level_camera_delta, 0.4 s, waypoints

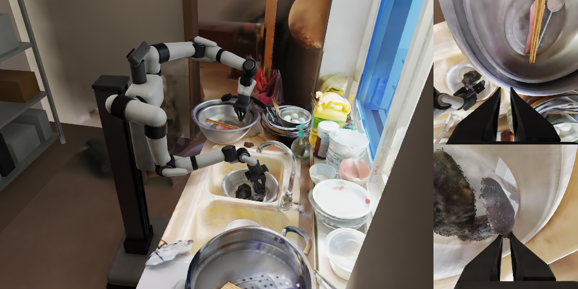R 211 1066 1208, 37 91 -20, 92 -32 22, 13. L 122 852 1473, -4 100 2, 44 0 90, 17. Camera 1143, 0 56 83, 100 0 0

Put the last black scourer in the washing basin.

R502500502500500500496 L500500500500500500502
